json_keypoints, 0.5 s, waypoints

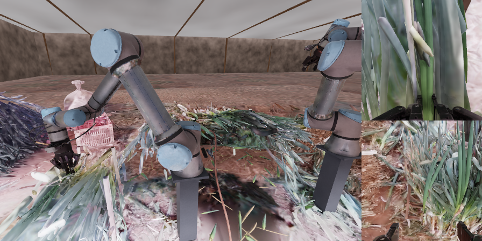R 375 -501 563, 49 0 -87, -4 100 -2, 88. L 132 1007 107, -13 -12 -98, 10 99 -14, 16. Camera -711 627 628, 93 -19 -32, -20 -98 0
{"right": {"points": [316.0, -501.0, 667.9, 376.7, -554.7, 564.4, 372.7, -447.2, 562.2]}, "left": {"points": [147.9, 1022.0, 225.2, 134.2, 1024.8, 104.7, 130.7, 989.4, 109.6]}}

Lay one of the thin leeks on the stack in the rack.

{"left": {"points": [146.8, 1021.5, 222.1, 132.3, 1017.8, 102.4, 130.0, 994.7, 105.7]}}
